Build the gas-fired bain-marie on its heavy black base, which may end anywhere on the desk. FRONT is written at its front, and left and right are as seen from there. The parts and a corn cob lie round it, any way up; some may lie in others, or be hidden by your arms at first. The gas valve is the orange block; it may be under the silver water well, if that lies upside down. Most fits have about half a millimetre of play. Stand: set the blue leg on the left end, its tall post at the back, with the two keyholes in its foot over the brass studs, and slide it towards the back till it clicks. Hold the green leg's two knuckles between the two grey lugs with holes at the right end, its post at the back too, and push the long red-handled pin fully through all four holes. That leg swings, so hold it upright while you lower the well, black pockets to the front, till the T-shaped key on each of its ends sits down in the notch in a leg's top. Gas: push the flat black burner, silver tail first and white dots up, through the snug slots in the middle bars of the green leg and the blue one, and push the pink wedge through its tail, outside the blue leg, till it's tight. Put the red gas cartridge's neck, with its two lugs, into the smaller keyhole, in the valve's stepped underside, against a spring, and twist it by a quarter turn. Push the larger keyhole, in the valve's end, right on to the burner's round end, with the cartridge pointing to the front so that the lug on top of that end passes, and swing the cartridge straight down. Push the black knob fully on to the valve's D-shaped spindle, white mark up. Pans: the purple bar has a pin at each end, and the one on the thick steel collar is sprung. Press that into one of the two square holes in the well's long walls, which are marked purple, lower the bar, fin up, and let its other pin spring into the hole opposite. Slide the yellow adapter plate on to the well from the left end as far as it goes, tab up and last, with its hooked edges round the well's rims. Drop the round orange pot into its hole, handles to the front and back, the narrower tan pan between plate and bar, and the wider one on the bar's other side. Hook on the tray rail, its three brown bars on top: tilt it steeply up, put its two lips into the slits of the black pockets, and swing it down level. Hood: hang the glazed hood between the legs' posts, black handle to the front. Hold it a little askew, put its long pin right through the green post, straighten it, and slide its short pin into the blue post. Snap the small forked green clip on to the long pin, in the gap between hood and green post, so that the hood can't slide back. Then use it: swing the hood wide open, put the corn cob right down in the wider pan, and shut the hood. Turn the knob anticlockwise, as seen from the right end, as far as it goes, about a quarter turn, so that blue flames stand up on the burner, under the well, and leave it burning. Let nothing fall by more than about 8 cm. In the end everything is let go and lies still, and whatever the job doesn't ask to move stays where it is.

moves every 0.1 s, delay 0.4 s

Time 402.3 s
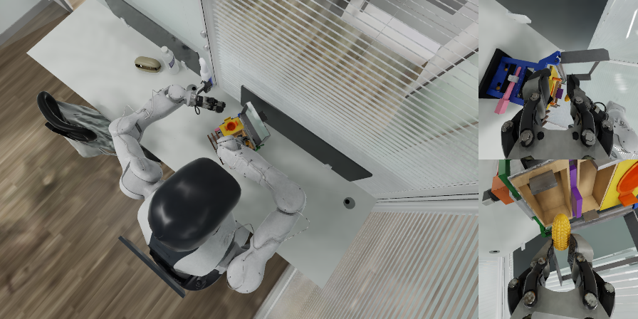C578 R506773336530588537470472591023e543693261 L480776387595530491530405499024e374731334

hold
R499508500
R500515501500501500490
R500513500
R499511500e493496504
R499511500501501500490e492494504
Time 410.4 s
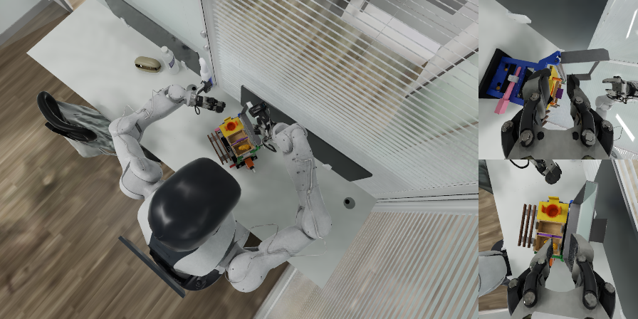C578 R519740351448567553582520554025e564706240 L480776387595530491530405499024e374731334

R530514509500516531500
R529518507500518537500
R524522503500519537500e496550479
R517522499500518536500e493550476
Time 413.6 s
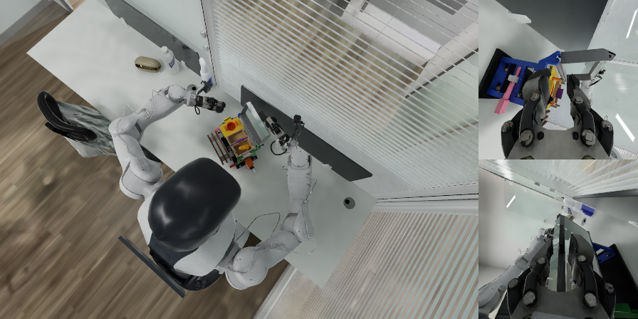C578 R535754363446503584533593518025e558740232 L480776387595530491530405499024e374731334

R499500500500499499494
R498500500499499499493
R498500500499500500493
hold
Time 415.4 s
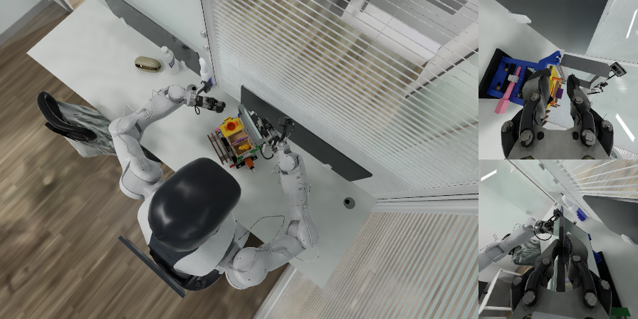C578 R521747357448506585565568534007e562739224 L480776387595530491530405499024e374731334

R477503487508499485494
R477505487508499485494
R477507487508499485494
R477509487508499485494
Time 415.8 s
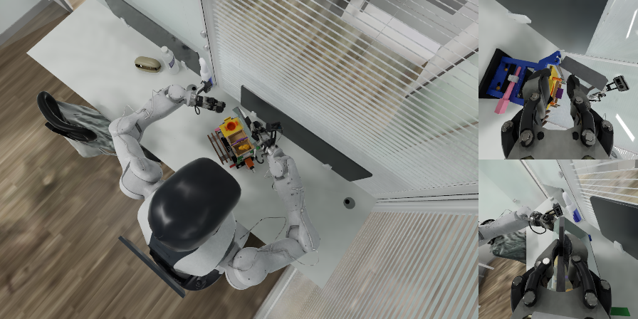C578 R512746353450508586579546541007e563739221 L480776387595530491530405499024e374731334

R478510488508500485494
R479512488508500485494
R479513488507499485494
R480515489507499485494
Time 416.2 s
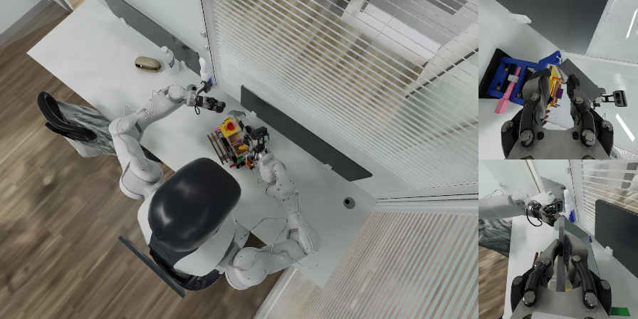C578 R503748348452508587586522546007e564739219 L480776387595530491530405499024e374731334

R480517489508499484494e495508499
R481518490508499484494e494510499
R483519491507500485494
R484520491507500485494
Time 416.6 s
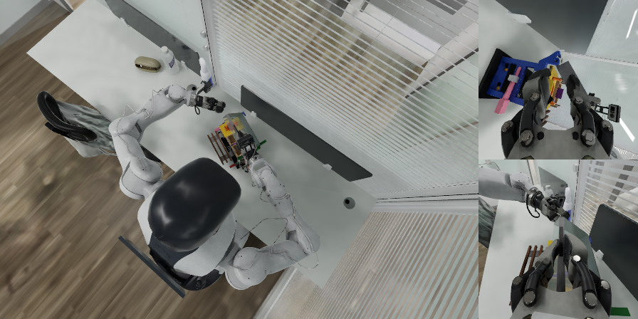C578 R495752344454508588589496546007e563741218 L480776387595530491530405499024e374731334

R485521492507500485494
R491514495504500491494
R492514496503499492494
R492516496504499490494
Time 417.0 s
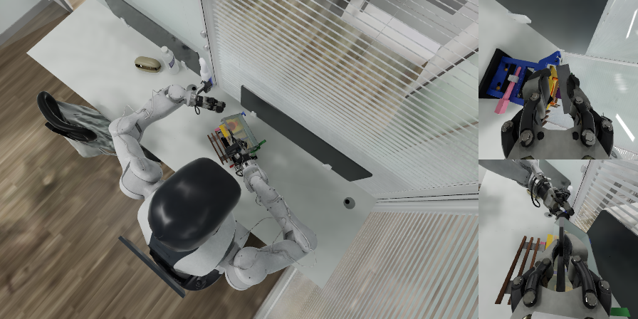C578 R488758340456507589585470544007e562743218 L480776387595530491530405499024e374731334

R492516496504500491494
R495511497502500495494
R496510498501500495494
R495510498501500495494
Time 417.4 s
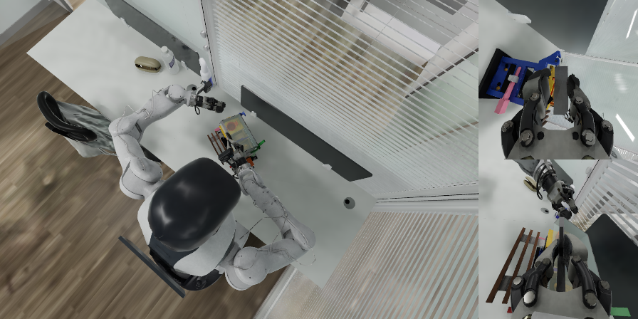C578 R485763338457507590579454541007e561744219 L480776387595530491530405499024e374731334

R495510498501500495494
R496510498501500495494
R496510498501499495494
R496510498501499495494
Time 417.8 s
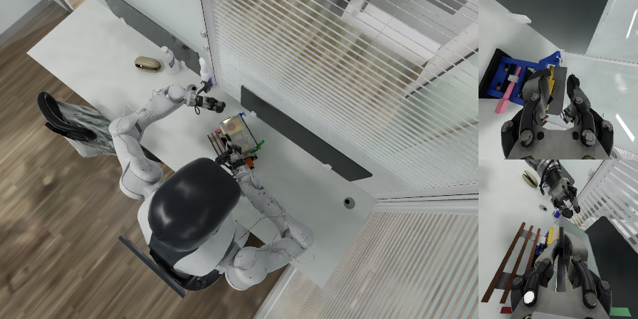C578 R483766337458506590576447539007e560745220 L480776387595530491530405499024e374731334

R497509498501500496494
R498506499
R498504499
R498504499
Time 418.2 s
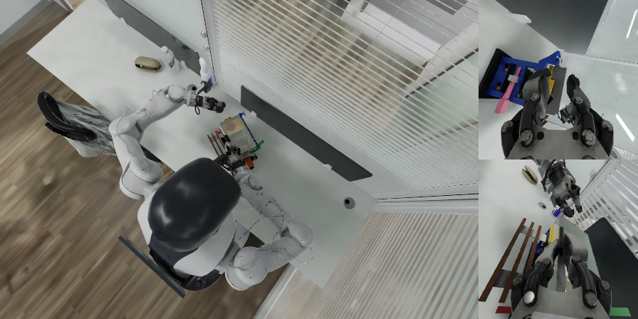C578 R482769336458506591572441537007e559745221 L480776387595530491530405499024e374731334

R499504499
R499504499
R499504499
R499504499
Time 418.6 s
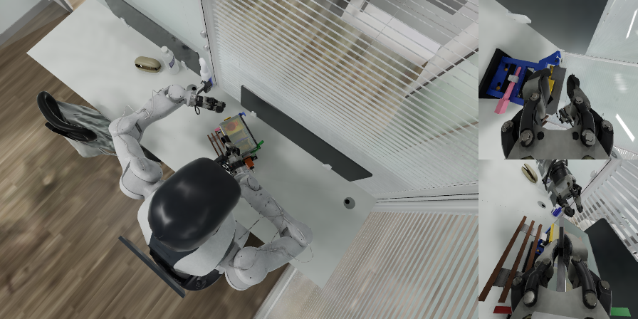C578 R482770336458506591571439536007e559745221 L480776387595530491530405499024e374731334

R499504499
R499503499
R499503499
R499503500
R499502500
R499502499
R501502496500500499518
R503501494501500498518
R509496481501502499513
R516490470501504501500
R513490463501512508500
R509489461502521515500
R509500461500521518500
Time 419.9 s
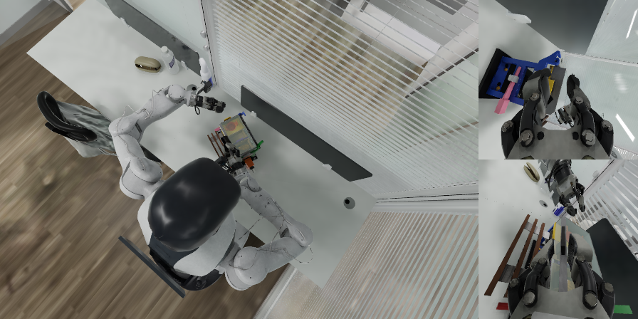C578 R482770332459506591570438536023e560746218 L480776387595530491530405499024e374731334

R516510464499519519500e479526458
R526518470499518518500e476525453
R530521474499518519500
R527517483498514514500
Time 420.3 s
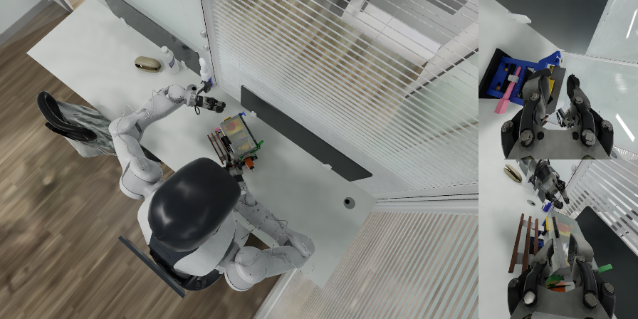C578 R488766317481498598586452515023e559749205 L480776387595530491530405499024e374731334

R520511490499509509500e484509474
R527510491500505511500e487501466
R536517487499503515500
R541528481502496514500
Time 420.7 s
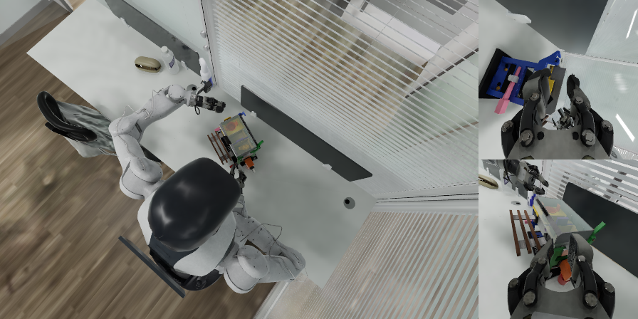C578 R498774307505499600597475495023e551756190 L480776387595530491530405499024e374731334

R538535477505488513500
R536545477506483508500
R530546481508479504500
R528545494505478499500
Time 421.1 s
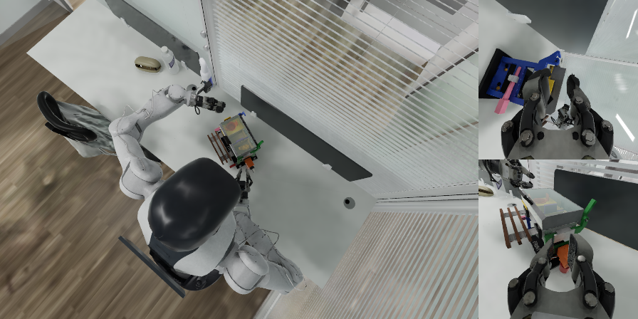C578 R508780302503498600600496497023e549755180 L480776387595530491530405499024e374731334

R526540506503478495500e502513529
R522527511502483494500e500513529
R520520511502489495500
R512508507502494497500
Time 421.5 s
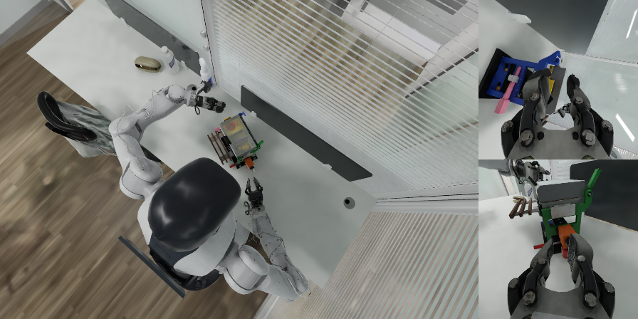C578 R517799294472490596596506528023e552752178 L480776387595530491530405499024e374731334

R507501505
R504497502
R503497501
R503497501
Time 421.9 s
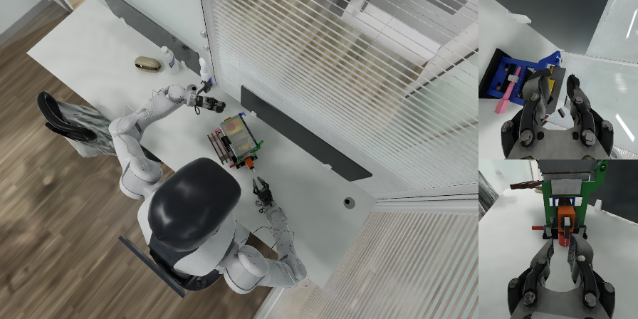C578 R522808297454490588588500547023e552755187 L480776387595530491530405499024e374731334

R503497501
R503497502
R503497502
R502498501
R502498501
R502498501
R502498501
R502498501
R502498501
R502498501
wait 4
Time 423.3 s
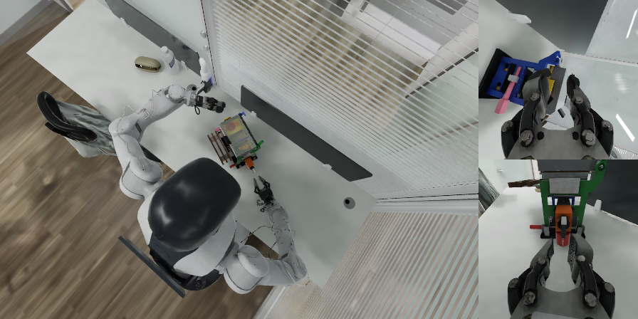C578 R523807297453490588588499547023e552756188 L480776387595530491530405499024e374731334

R498499507
R496499512500500501500
R494499513
R496501511
R498502507
R498502506
R497502506
R496501507
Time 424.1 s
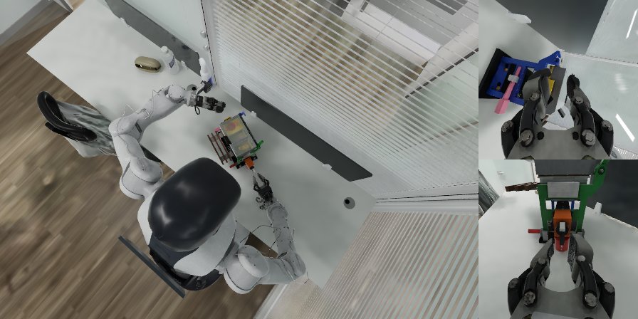C578 R521806301453489588588500547023e552756190 L480776387595530491530405499024e374731334

R497501507
R497501507
R499501505499500501476
R500502502499500500476
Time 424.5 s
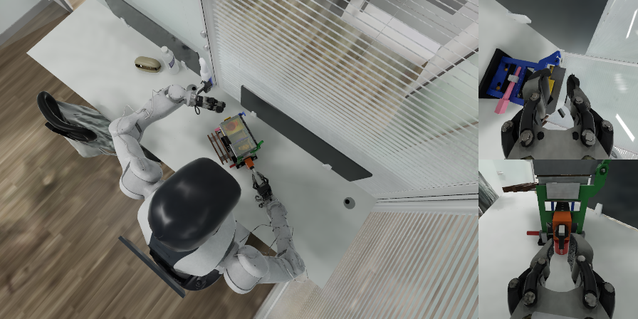C578 R520806303453489588588500547023e551757192 L480776387595530491530405499024e374731334

R500502501499500500488
R500502501499501500492
R500502501499501500492
R500502500499500499492
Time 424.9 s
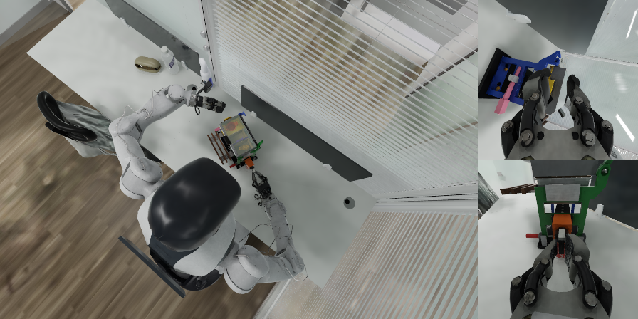C578 R520806305453488588588501547009e551758193 L480776387595530491530405499024e374731334

R500502500
R500502500
R500502501
R500502501
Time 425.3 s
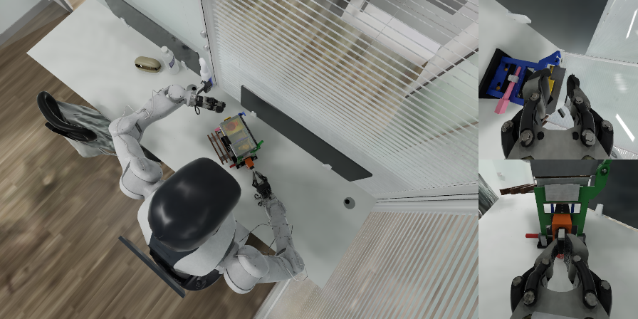C578 R520806305453489588588501547009e551758193 L480776387595530491530405499024e374731334

R500502500
R500502500
R500502500
R500502500
R500502500
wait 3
R500501500503500494492
R500501500507501488492
R500501500508501486492
R500501500508501486492
R500501500508500485492
R501501500508500485492
R501500500508501485492
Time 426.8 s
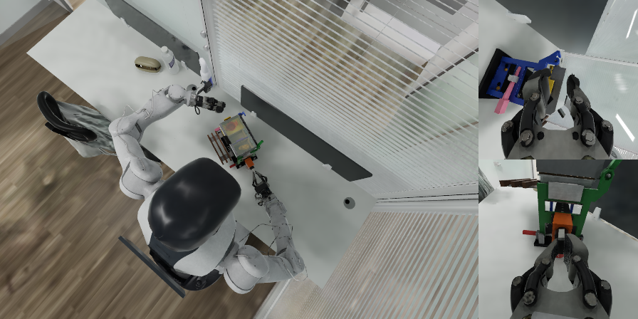C578 R519806305452489587587484546008e551758193 L480776387595530491530405499024e374731334

R501500500508501485492
R500500500500500500492
R500500500500500500492
R499498500
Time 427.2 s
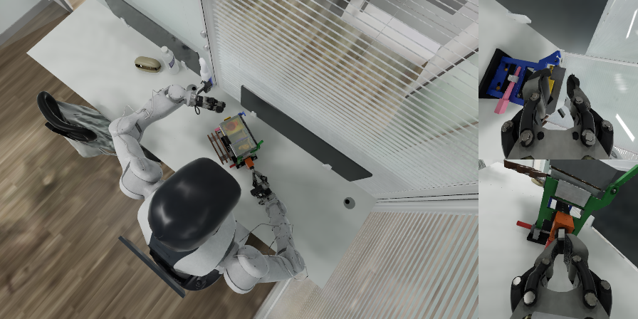C578 R519806305450489586581460542008e551757193 L480776387595530491530405499024e374731334

hold
hold
hold
R499499500504500494492
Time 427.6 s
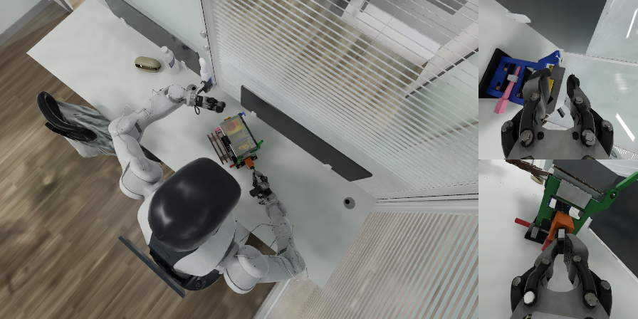C578 R519806305451490586581458541008e552757193 L480776387595530491530405499024e373730334

R499499500507500487492
R500500500500500500492 L500502502
R500500500500500500492 L500503502
R504499503503500496492 L501502501
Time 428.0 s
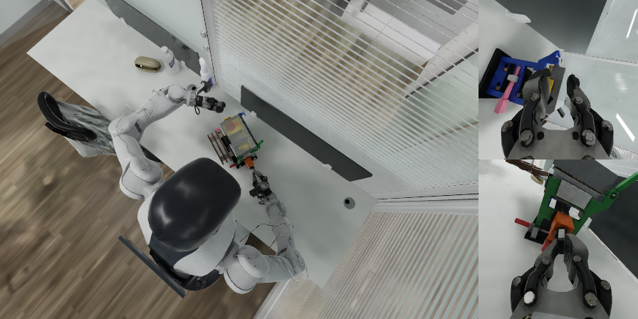C578 R519805305450490586580457541008e552757193 L480776387595530491530405499024e373730334

R503499502
R503499502
R502499501
R502499501
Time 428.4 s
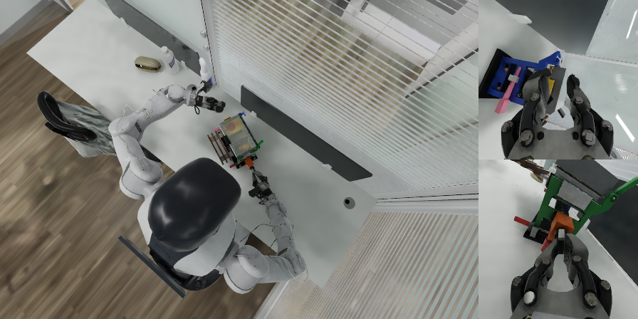C578 R519805305450490586579453540008e552757193 L480776387595530492530405499024e374730334

R502499501500500500514
R502499501500500500507
R502499501
hold
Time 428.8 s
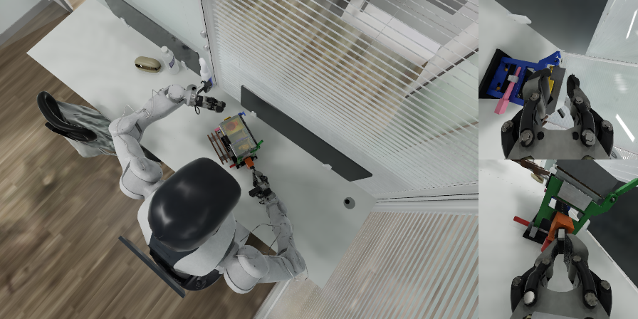C578 R519805305450490586579453541008e552757193 L480776387595530492530405499024e374731334

hold
hold
hold
R500501500496503497500
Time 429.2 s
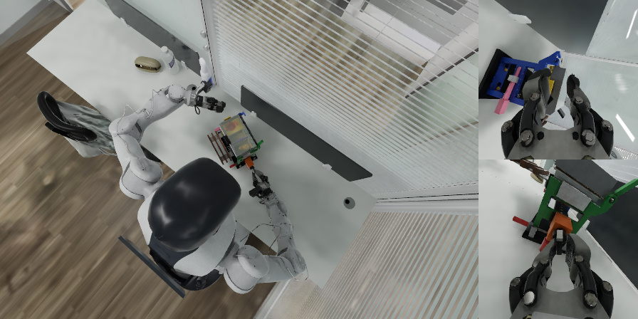C578 R519805305450490586578453540015e552756193 L480776387595530492530405499024e374731334

R500503500491506495500
R499501499490506495500
R499501498490506495500
R498500499494504497485
R497499499499501500485
R499500499500500500492
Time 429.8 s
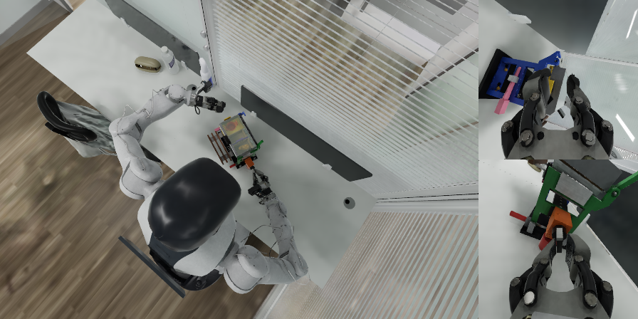C578 R520806306455500589578453540015e554754190 L480776387595530492530405499024e374731334

R499500499500500500492
R499500500500500500492
hold
hold
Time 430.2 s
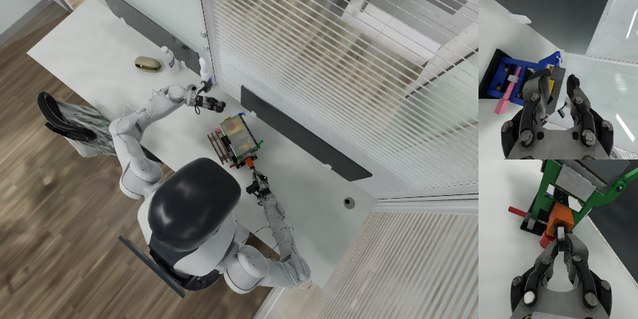C578 R520806306459508591578453540009e555752187 L480776387595530492530405499024e374731334

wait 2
R499500499503500494492
R499499499507500488492
R498500499507501486492
R498500499507501486492
R498500499507500486492
R498500499507500486492
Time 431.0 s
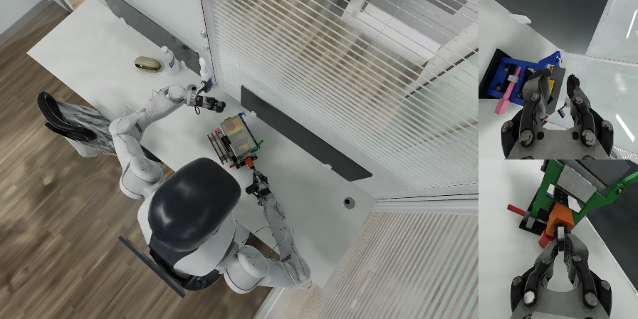C578 R520806306459507591574444537009e555752187 L480776387595530492530405499024e374731334

R498500499507500486492
R498500499506500486492
R498500500506500486492
R498500500507500486492
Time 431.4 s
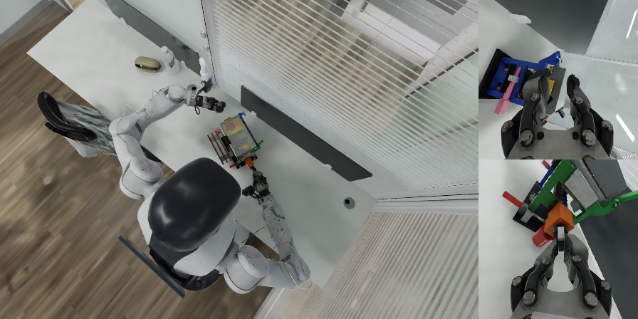C578 R519806305462506592560426529009e555752186 L480776387595530492530405499024e374731334

R499500500507500485492
R499500500507500485492
R499500500507500486492
R499500500507500486492
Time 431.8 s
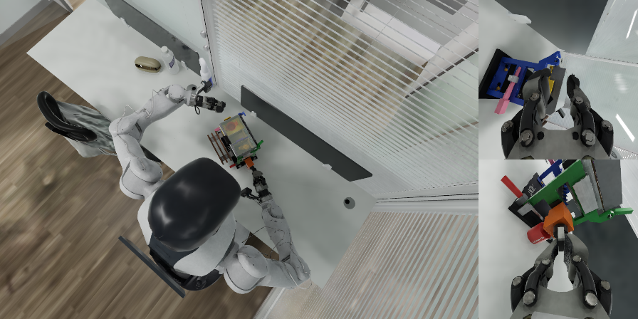C578 R519806305464504593543412521009e555752187 L480776387595530492530405499024e374731334

R499500500507500486492
R499500500507499486492
R499501500506499489492
R499501500504500492492e495505498
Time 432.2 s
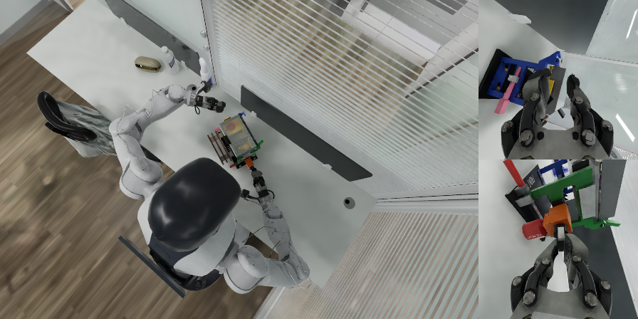C578 R518806305464502593522403511009e555753187 L480776387595530492530405499024e374731334

R499501500503500494492e494505497
R499501500503500494492
R499501500504500494492
R499501500504500494492
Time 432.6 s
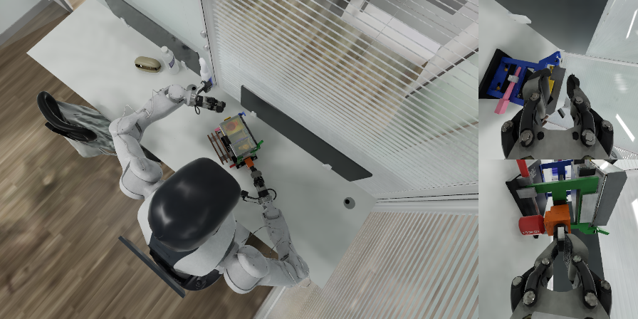C578 R518806305464500593505400502009e554753188 L480776387595530492530405499024e374731334

R499501500503500493492
R500500500503500493492
R500500500504500494492
R499501500504500494492
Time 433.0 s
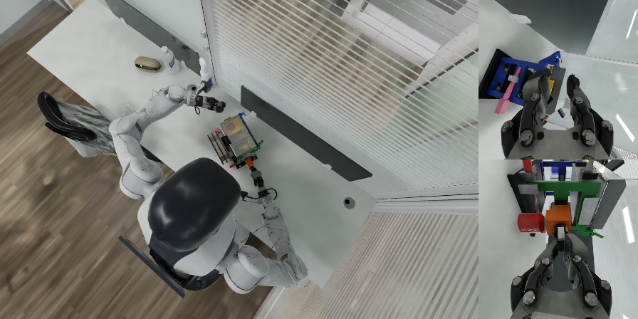C578 R518806305464499593497400497009e553755187 L480776387595530492530405499024e374731334

R499501500503501494492
R499501500503501494492e494505497
R500501500504500494492e494505497
R500501500504500494492
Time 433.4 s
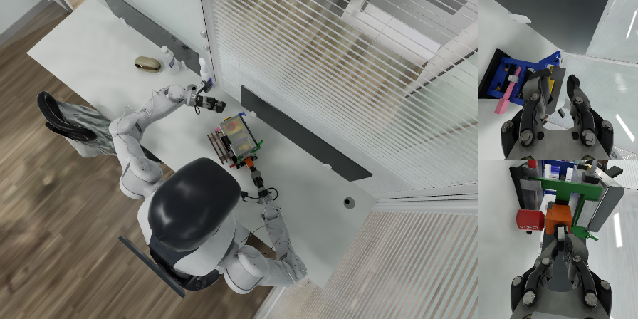C578 R518806305463497593487401492009e552755187 L480776387595530492530405499024e374731334

R500501500502500496492
hold
hold
hold
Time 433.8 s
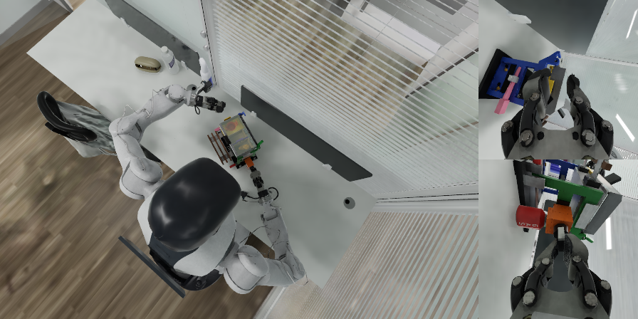C578 R518807305463496593477404487009e550757187 L480776387595530492530405499024e374731334

R500500500500500500514
R500500500500500500505
hold
hold
hold
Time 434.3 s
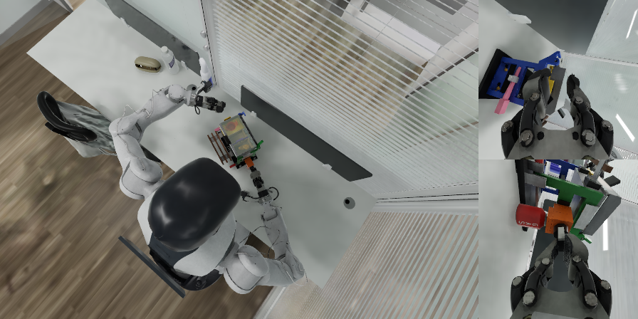C578 R518807305463496593476404486010e550757187 L480776387595530492530405499024e374731334

hold
hold
R500501500498494499500
R499501499497488499500
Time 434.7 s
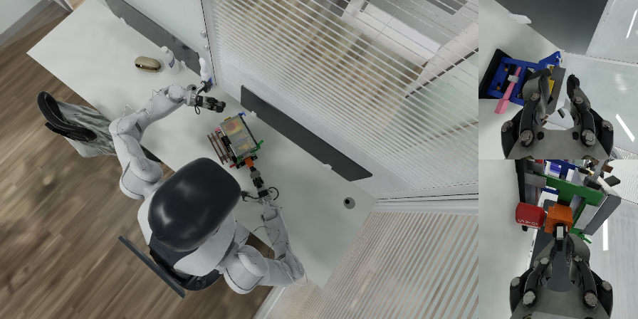C578 R518807305463496593476404486013e551757188 L480776387595530492530405499024e374731334

R501500500497485498500
R501500500497485497500
R502499501497484497500
R501499501497484497500
R501499502498491498487
